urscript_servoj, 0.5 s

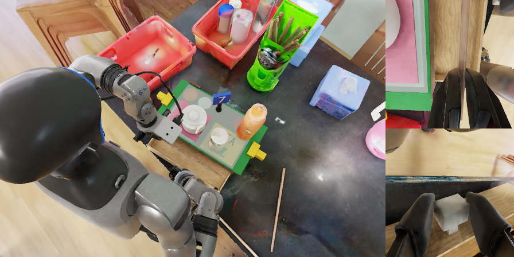R joints 20 -29 -2 -35 -78 -70 48, 83 -96 38, 10 45 -89, 14 88 46, 31. L joints -82 28 -67 -22 -94 86 18, 157 -18 131, -4 -24 -97, -99 12 1, 5. Camera -4 -202 809, 31 15 -94, 43 -90 -1
servoj([0.3515, -0.5088, -0.0321, -0.6048, -1.3608, -1.2167, 0.8380]) # right
rq_move(160) # right
servoj([-1.4334, 0.4822, -1.1620, -0.3764, -1.6420, 1.5063, 0.3096]) # left
rq_move(238) # left

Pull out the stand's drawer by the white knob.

rq_move(230) # right
servoj([-1.4967, 0.4071, -1.3664, -0.3241, -1.6701, 1.3785, 0.4322]) # left
rq_move(255) # left
